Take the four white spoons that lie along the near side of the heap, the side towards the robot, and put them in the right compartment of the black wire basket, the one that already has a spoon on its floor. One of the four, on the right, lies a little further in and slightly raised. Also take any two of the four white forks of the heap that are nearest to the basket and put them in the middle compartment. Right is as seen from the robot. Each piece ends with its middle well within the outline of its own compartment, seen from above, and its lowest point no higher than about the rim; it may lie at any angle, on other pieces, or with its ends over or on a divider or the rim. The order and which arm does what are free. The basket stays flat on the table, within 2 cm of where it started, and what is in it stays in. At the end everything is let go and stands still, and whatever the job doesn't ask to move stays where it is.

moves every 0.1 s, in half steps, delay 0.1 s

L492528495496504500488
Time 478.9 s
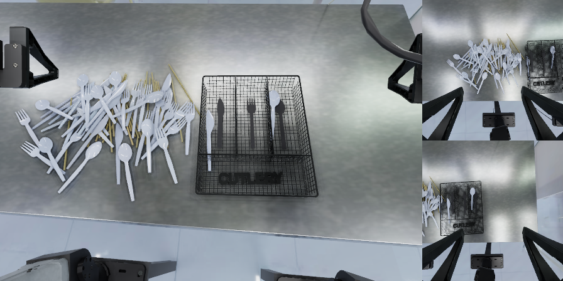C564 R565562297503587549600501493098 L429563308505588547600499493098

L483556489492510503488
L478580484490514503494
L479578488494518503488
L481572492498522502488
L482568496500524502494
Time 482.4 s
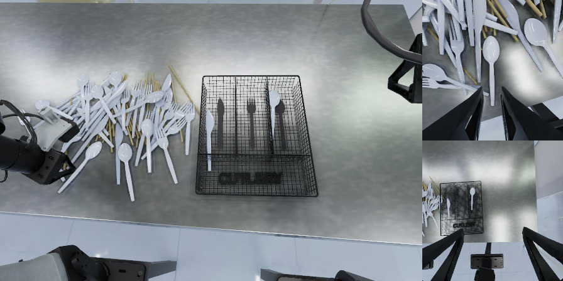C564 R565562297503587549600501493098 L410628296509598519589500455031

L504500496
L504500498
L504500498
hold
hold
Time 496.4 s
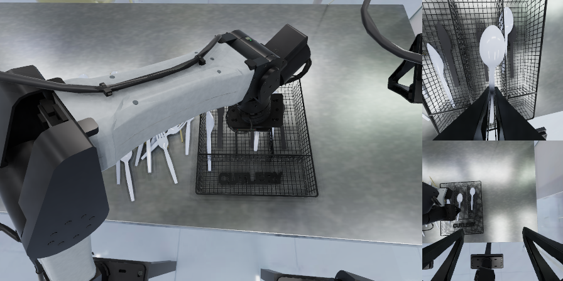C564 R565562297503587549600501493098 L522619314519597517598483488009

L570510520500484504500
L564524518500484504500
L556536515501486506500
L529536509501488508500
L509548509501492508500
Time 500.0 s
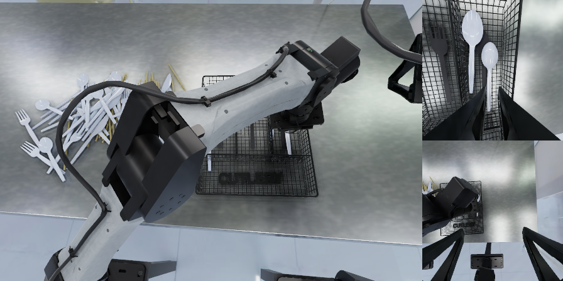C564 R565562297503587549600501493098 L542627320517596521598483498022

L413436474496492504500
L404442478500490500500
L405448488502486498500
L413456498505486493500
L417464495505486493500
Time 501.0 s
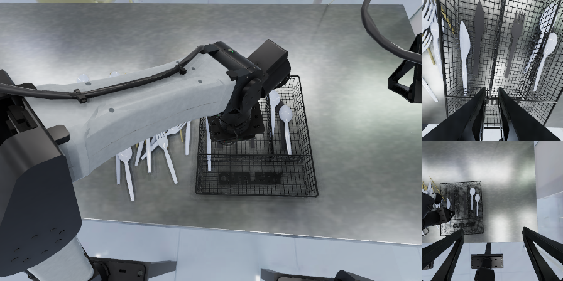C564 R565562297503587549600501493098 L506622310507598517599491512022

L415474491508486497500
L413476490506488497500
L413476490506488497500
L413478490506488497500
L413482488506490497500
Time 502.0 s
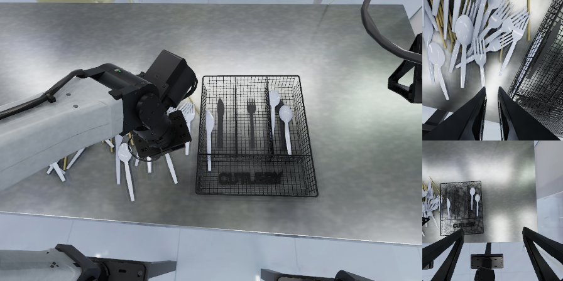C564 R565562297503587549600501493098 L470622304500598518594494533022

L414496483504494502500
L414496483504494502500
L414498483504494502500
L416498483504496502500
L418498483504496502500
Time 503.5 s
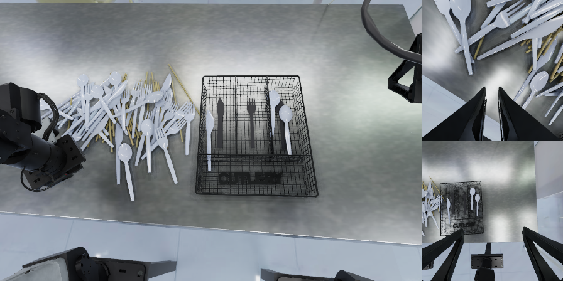C564 R565562297503587549600501493098 L414627293489598515581501559022

L462502497504506500500
L470502499504506498500
L482500502506506497500
L486498503506506497500
L488496505506506497500
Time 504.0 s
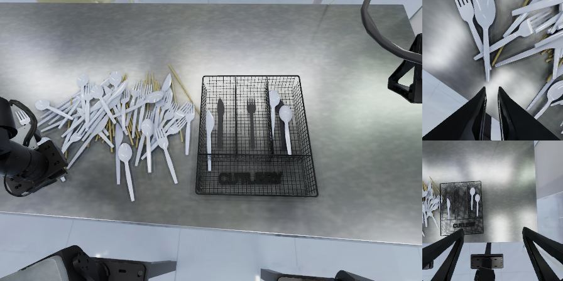C564 R565562297503587549600501493098 L406629291487598514580502560022

L486498503506504497500
L486496503506502497500
L486494505506502497500
L486494505506502497500
L489494507506504497500
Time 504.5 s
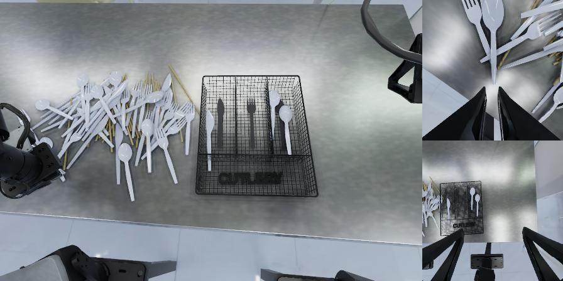C564 R565562297503587549600501493098 L403630290487598513579502561022

L495490510508504499500
L499488512508504499500
L501488514508504497500
L501488512508504497500
L501488512508504497500
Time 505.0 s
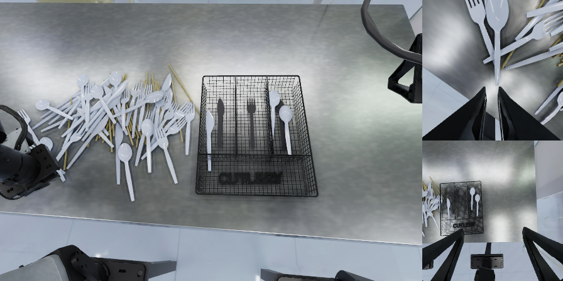C564 R565562297503587549600501493098 L402630290487598513579502561022

L499488512508502499500
L499488510506502499500
L497490508
L497490506
L498494502
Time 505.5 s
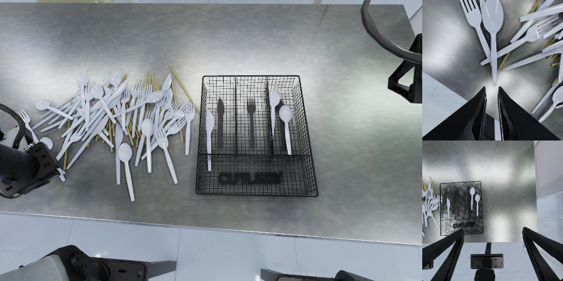C564 R565562297503587549600501493098 L402629291489598515580500560022

hold
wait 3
L506510499500496500500
L512520501500494500500
L510536501
L510554495
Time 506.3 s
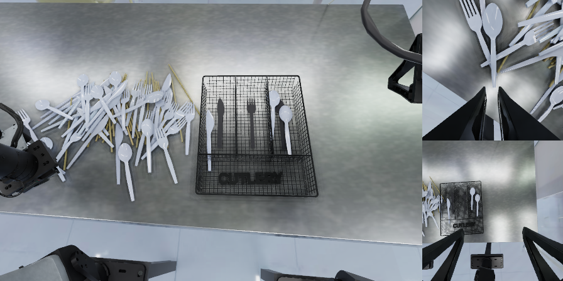C564 R565562297503587549600501493098 L402629292488598517580499560022

L505556492496496500500
L505552493
L504538498
L504530498
L504524496
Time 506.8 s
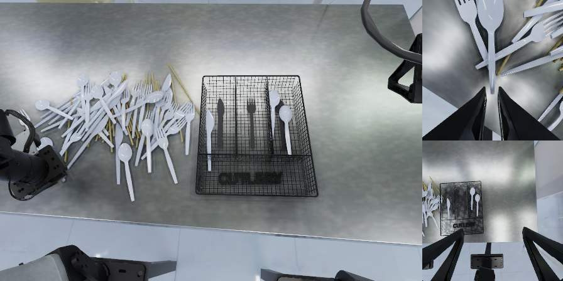C564 R565562297503587549600501493098 L402635292488598518579498561022

L505522492
L507522489494498499500
L507522487494498499500
L509522485494498499500
L507518487494498499500
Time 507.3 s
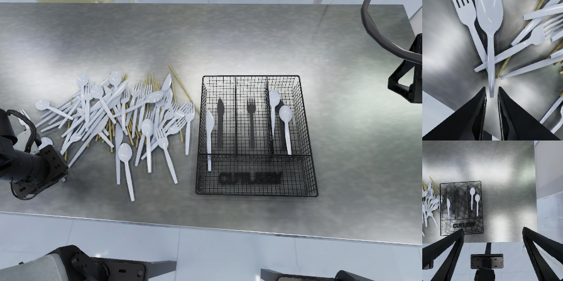C564 R565562297503587549600501493098 L402636293488598518579498561022

L503510492496498500483
L498502498498498500483
L498500498500498500493
hold
hold
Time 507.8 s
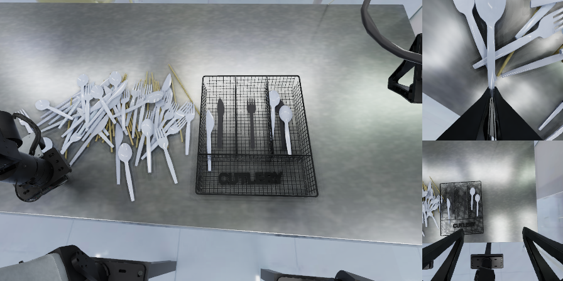C564 R565562297503587549600501493098 L403638292488598517578499562007

hold
L500474498
L500448498
L500404500
L498370504
L500398500
L509446487
L514490477490500495500
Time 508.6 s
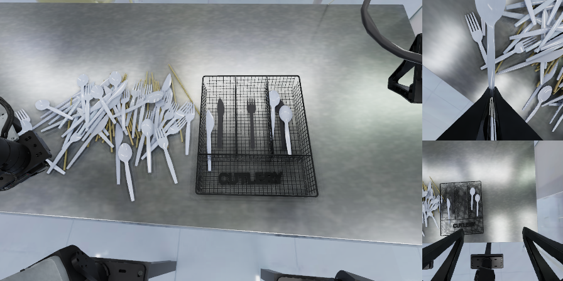C564 R565562297503587549600501493098 L401621294486597521578498562007

L510496481492500495500
L503494492
L502492496
L500492502
L498490504
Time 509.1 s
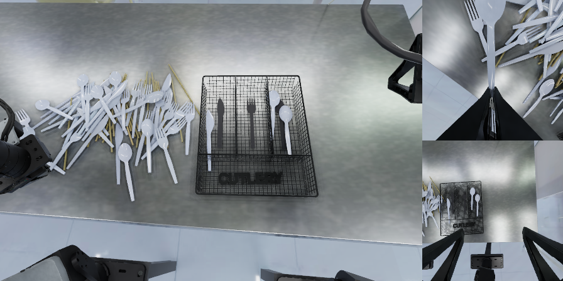C564 R565562297503587549600501493098 L403621291489598515578499562007

L499492506
L498496504
hold
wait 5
L529498508500506500500
L559498511502510500500
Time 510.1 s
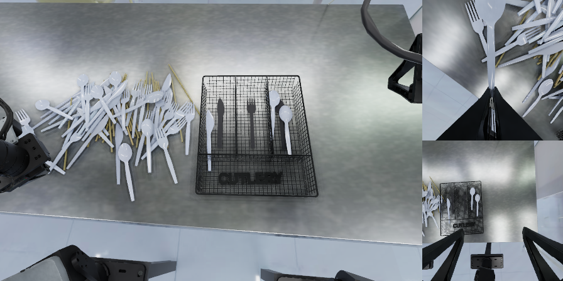C564 R565562297503587549600501493098 L403621291488598516578499562007

L584498515502512500500
L589502506500510498500
L588512496494504497500
L585518490492502497500
L585518490492502499500
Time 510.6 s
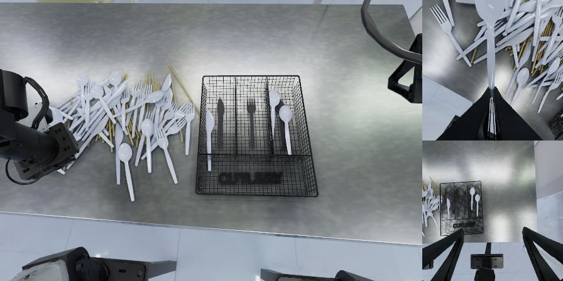C564 R565562297503587549600501493098 L420618297492597522586496551007

L582516491492502499500
L580514493492502501500
L578514495492500501500
L576514501494500501500
L577508507496500502500
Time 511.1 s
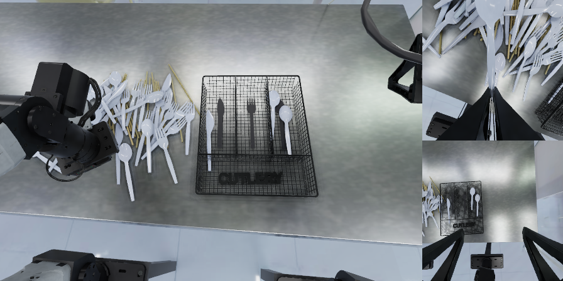C564 R565562297503587549600501493098 L439619298496598520591495542007

L575504511498502502500
L577504513498502502500
L575506513500502502500
L578506515500502502500
L578506517500504502500
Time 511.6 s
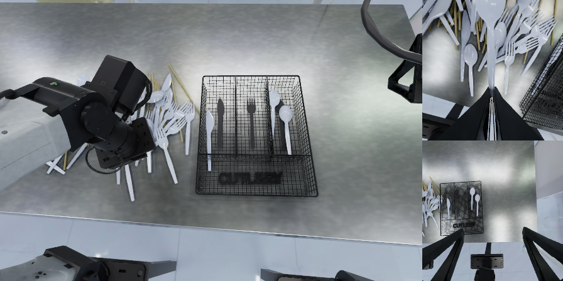C564 R565562297503587549600501493098 L457619300498598519594495534007

L580506519500504502500
L580506519502504502500
L580508517502506502500
L580508517502506502500
L580508517500506504500
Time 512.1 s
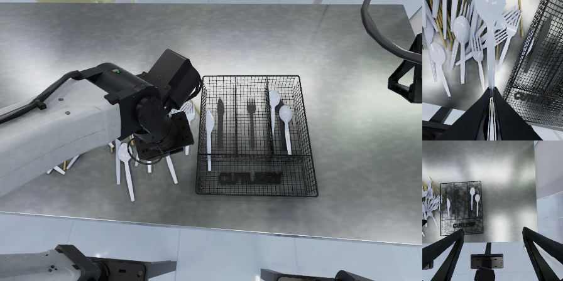C564 R565562297503587549600501493098 L475619303502598520596493526007

L580510517500508504500
L580510515500508504500
L575512513500508504500
L575512511499508506500
L575514511499508506500
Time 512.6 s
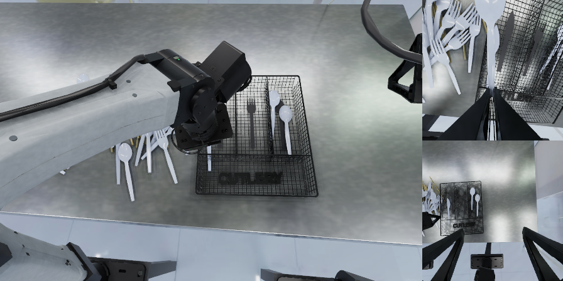C564 R565562297503587549600501493098 L494618307506598521598490518007

L575516509499510506500
L573518508499510508500
L571518506497510508500
L573518508497510508500
L571520506497510508500
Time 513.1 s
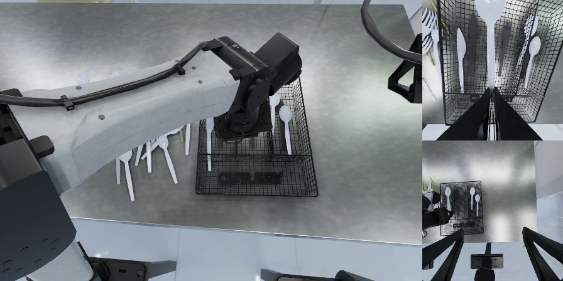C564 R565562297503587549600501493098 L513617311510597522599488509007

L571522506497510508500
L571528504497512510500
L570532502495512510500
L570536502495514510500
L538536495495510512500
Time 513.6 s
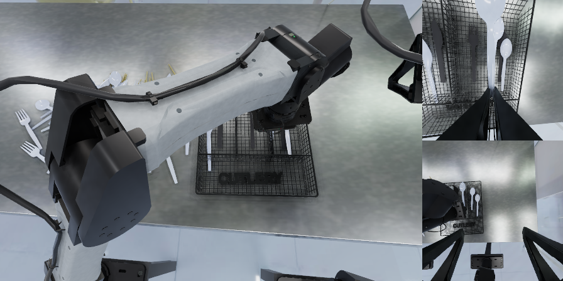C564 R565562297503587549600501493098 L532617315514596523599486501007

L521552492493508513500
L509564491493504513500
L516570497495504510500
L512562495497504508500
L509554493499502506500
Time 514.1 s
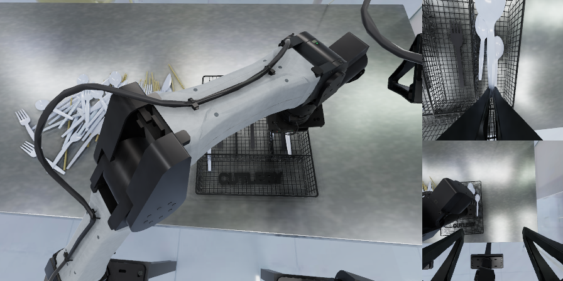C564 R565562297503587549600501493098 L538623315512597521599489498007

L506548495
L502552496
L495558494497502508500
L495558492497502508500
L495558492497502508500
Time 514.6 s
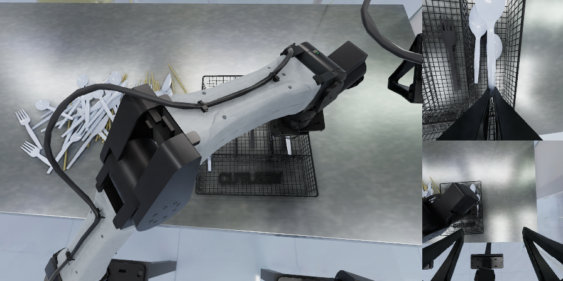C564 R565562297503587549600501493098 L540626315513597521599487497007

L491562491497502508500
L491556491497502508500
L493552491497502508500
L495544492497502508500
L493542493497502508516
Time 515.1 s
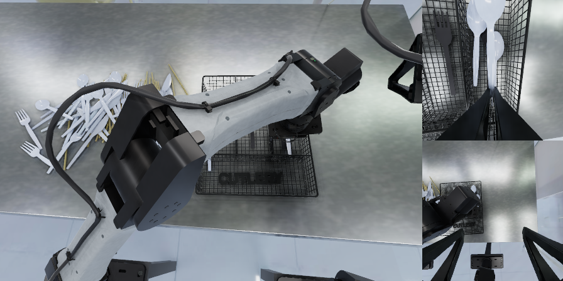C564 R565562297503587549600501493098 L540629315513597521599487497007

L493544491497502508516
L493542493497502508511
L491542491497502508500
L489544491495502510500
L489540491495502510500
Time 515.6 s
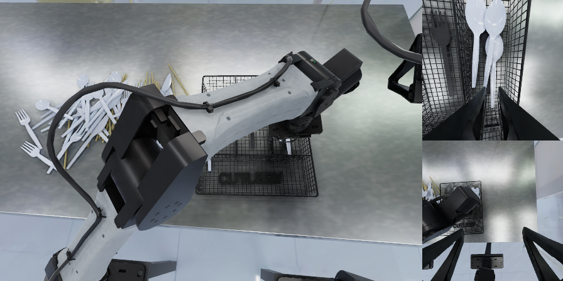C564 R565562297503587549600501493098 L540630315513597521599487497022

L493526493497500506500
L496508496
L498494498
L500492502
L500492502
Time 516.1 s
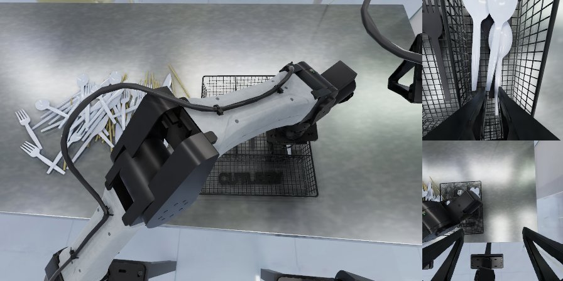C564 R565562297503587549600501493098 L539636314509598519600491497022

L500492502
L500492502
L500492502
L500492502
L500492502
L500492502
L500492502
L500492500
L500492500
L500494500
L500492500
L500494500
L500494500
L500494500
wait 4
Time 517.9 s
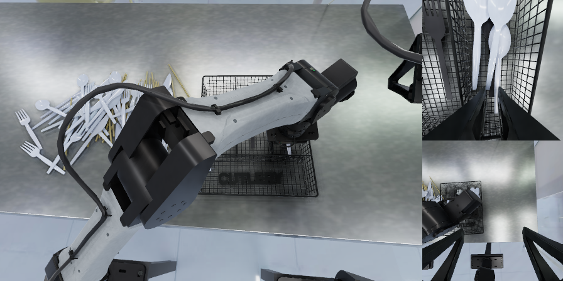C564 R565562297503587549600501493098 L539635314510598519600491497022

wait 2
L500456500
L500412500
L488392497
L473398492
L436440478498498504500
L417476471497496508500
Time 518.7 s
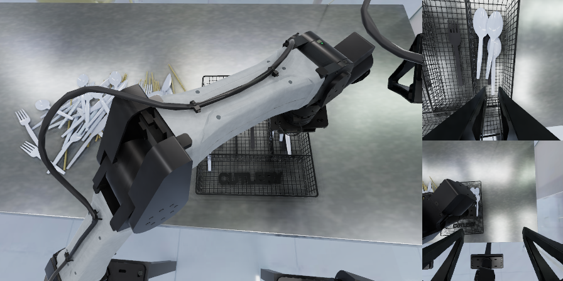C564 R565562297503587549600501493098 L538619314512597521599488497022

L407502472497492508500
L412508486500490504500
L421504493502490500500
L427500494506490497500
L431498494506490495500
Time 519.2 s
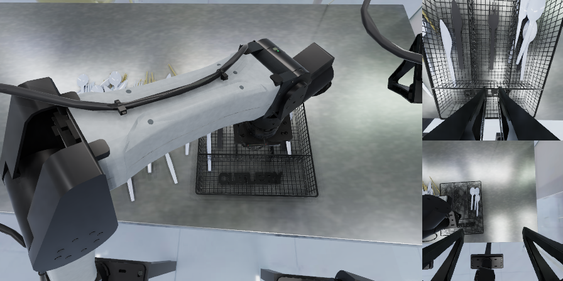C564 R565562297503587549600501493098 L517618305504598517600496502022

L429500492506490497500
L429502492504490498500
L427504492504490498500
L425504491504492500500
L425504489504492500500
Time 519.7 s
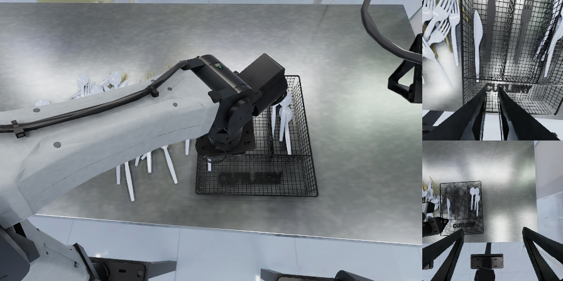C564 R565562297503587549600501493098 L500618300502598519600496508022

L425506489504492500500
L423508489502494502500
L423510489502494502500
L423514489502494502500
L423516487500496502500
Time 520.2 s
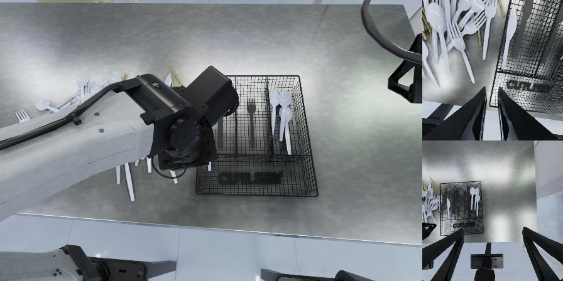C564 R565562297503587549600501493098 L483619296500598520599496516022

L422518485500496504500
L425522487500496504500
L424526485
L422526485500498504500
L425526487500498504500
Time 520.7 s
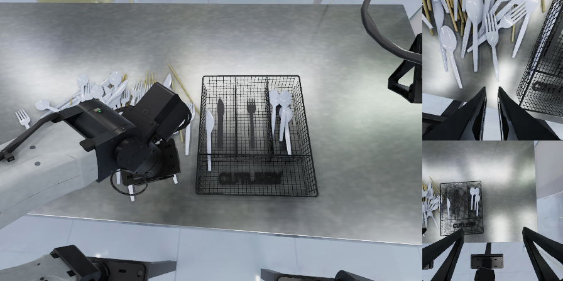C564 R565562297503587549600501493098 L465622291497598519597498522022

L433524488500498502500
L443522491
L455518492500502502500
L474514498
L480512500
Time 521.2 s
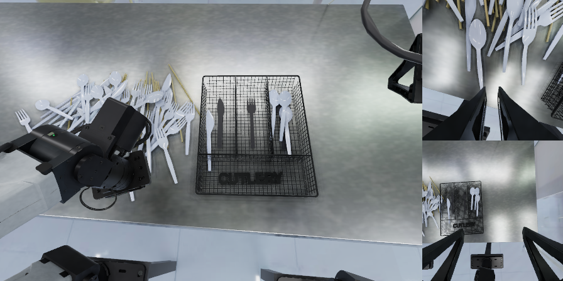C564 R565562297503587549600501493098 L451626287495598520596500527022

L480512500
L480512500498502500500
L486510499
L490510499
L488512499
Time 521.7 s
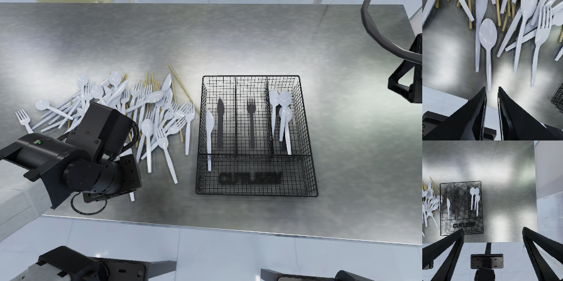C564 R565562297503587549600501493098 L446627286493598520596501528022

L488510499
L492510501
L498508502
L504506504
L506506503
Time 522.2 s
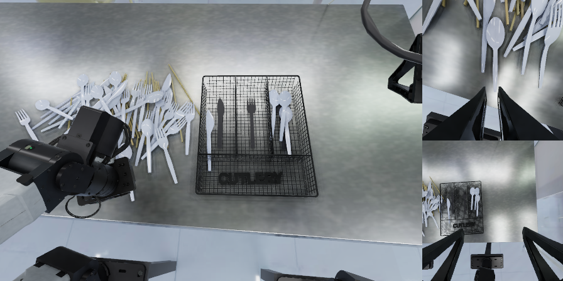C564 R565562297503587549600501493098 L443628285493598520596502528022

L506506503
L506506503
L506506503
L504506502
L502504500
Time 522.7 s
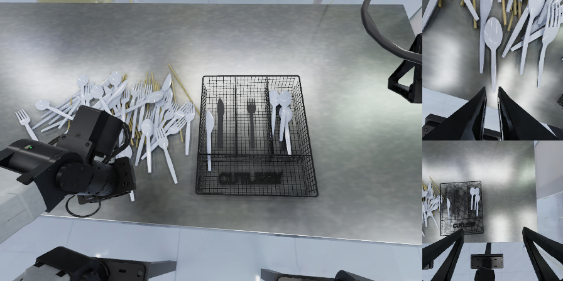C564 R565562297503587549600501493098 L444628285494598520596500526022

hold
hold
hold
L502528500500498502500
L502558500
L502564500
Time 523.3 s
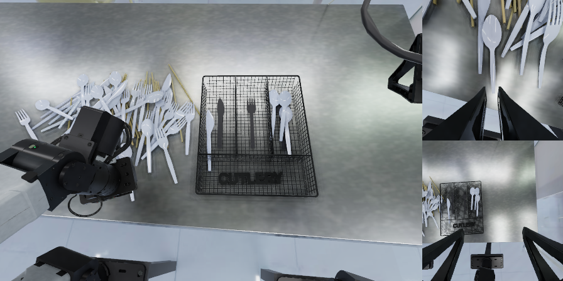C564 R565562297503587549600501493098 L444631285495598519597500526022

L503546510
L508522521510496497500
L508522521510496497500
L505522516508496499500
L503520510506498499500
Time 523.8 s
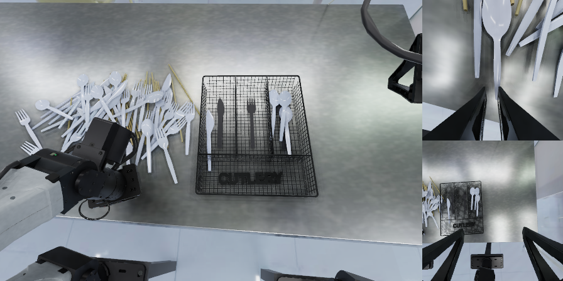C564 R565562297503587549600501493098 L444637285495598519596500527022

L502520504
L500520500
L500520498
L500520496
L499520494498498502484
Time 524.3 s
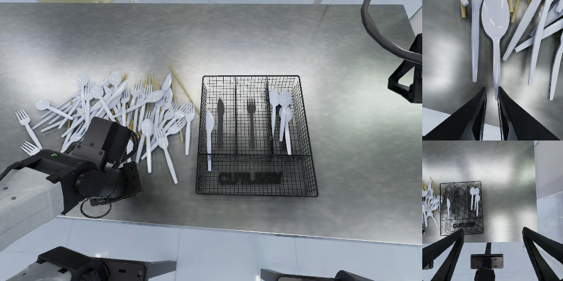C564 R565562297503587549600501493098 L445637287495598521596499527022

L497520492498498502484
L493520489496496504493
L488520483493496507500
L488520483493496507500
L488520483493498507500
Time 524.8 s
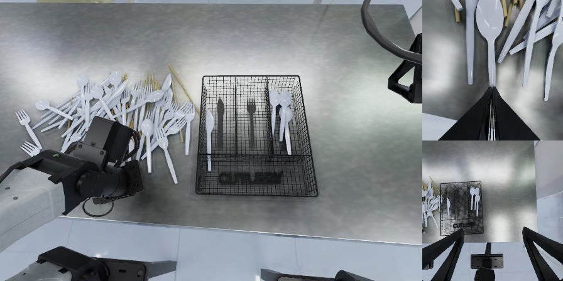C564 R565562297503587549600501493098 L446637288497597524596496526004

L488488483493498507500
L490454483493498507500
L490412483493498507500
L493376489496498504500
L493400493
L488448481495496507500
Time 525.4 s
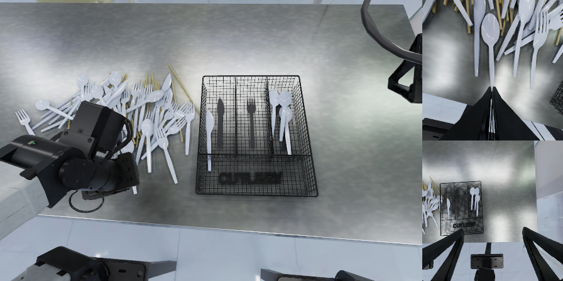C564 R565562297503587549600501493098 L446625288497597524596496526004

L487492471489498507500
L488498479491498507500
L491496491496496504500
L493494495
L496494498
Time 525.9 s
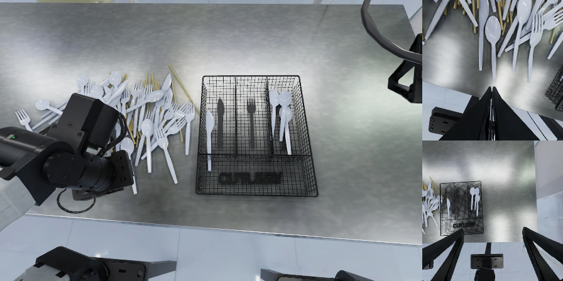C564 R565562297503587549600501493098 L445622286496598520596499526004

L498494502
L498494504
L501494506
L503494506
L502496504
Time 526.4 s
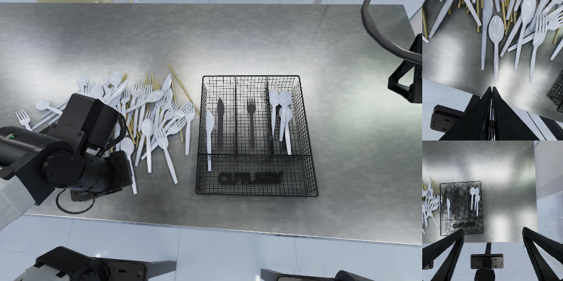C564 R565562297503587549600501493098 L444622285494598519596500528004

hold
hold
hold
L501504506500502500519
L501508510500502500519
L501512512500502500510
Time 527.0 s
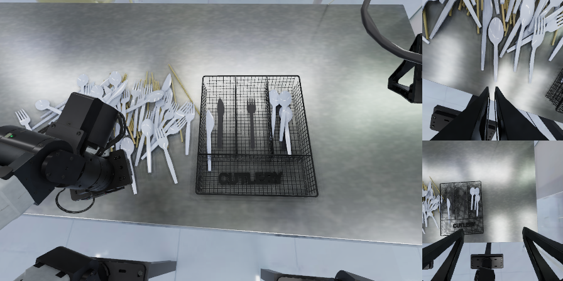C564 R565562297503587549600501493098 L445621286494598520596500528017

L501514516
L504516518
L502518520
L502518520
L500518520
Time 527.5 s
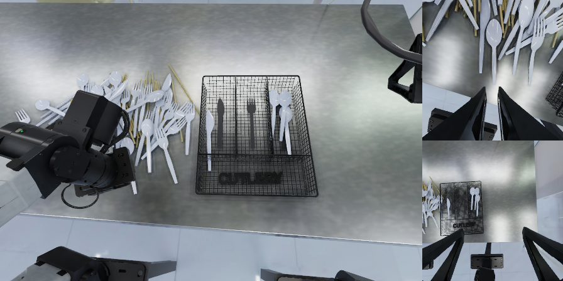C564 R565562297503587549600501493098 L445623288494598520596500528022

L500518518500500500500
L500518518
L499522514
L499522510
L499526506
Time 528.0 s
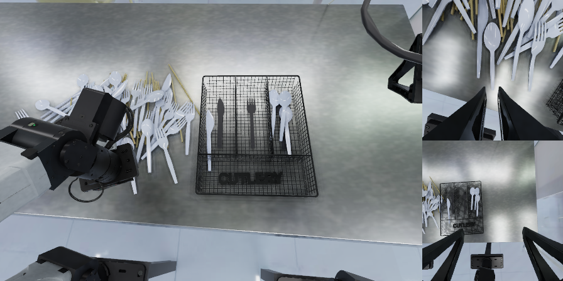C564 R565562297503587549600501493098 L446625291494598520596500529022

L496530500
L496536496
L496536496
L496534498
L496532498
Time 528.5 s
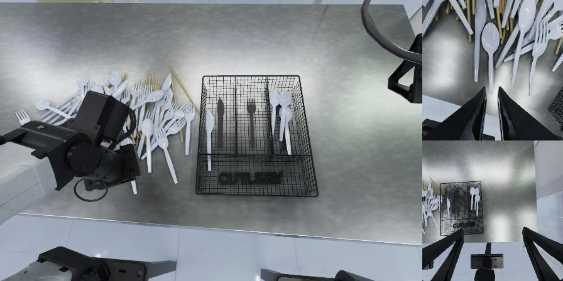C564 R565562297503587549600501493098 L446628292494598521596500529022

L496532496
L494534497
L493534495
L493534495
L495534494
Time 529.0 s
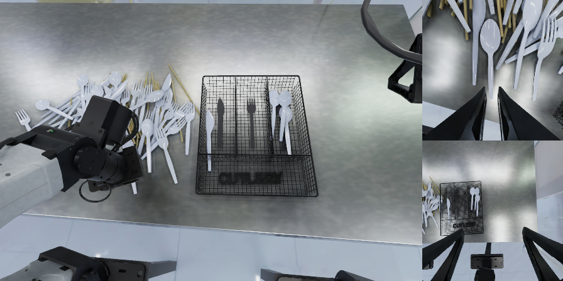C564 R565562297503587549600501493098 L446631292494598521596500529022

L495528494
L495530494
L495530494
L495534492
L495536492
